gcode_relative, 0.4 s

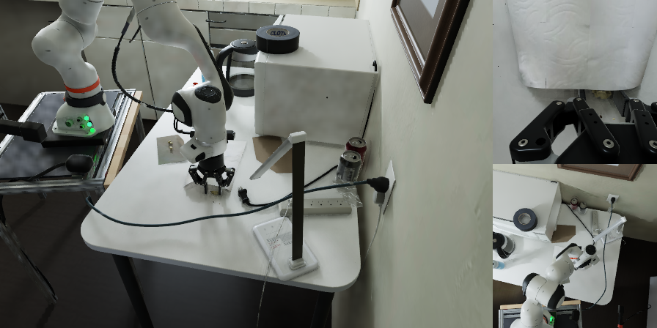R 449 -373 14, -1 1 -100, 98 -17 -1, 42. Camera 497 -1176 795, 5 76 -64, 100 -7 0

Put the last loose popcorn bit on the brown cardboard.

G91 G1 X-0.3 Y-0.1 Z0.3 A0.0 B0.0 C0.0 S42.4
